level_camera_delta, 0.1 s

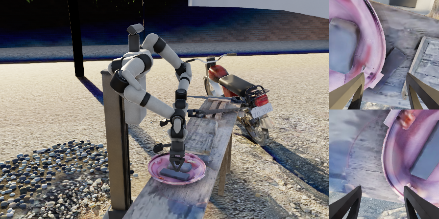R 59 714 1194, 1 100 1, 9 -1 100, 55. L 82 715 1489, -1 100 0, 9 0 100, 54. Base. Camera 845, 0 34 94, 100 0 0

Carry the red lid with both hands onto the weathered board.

R500500500500500500498 L500500500500500500498 B500500500
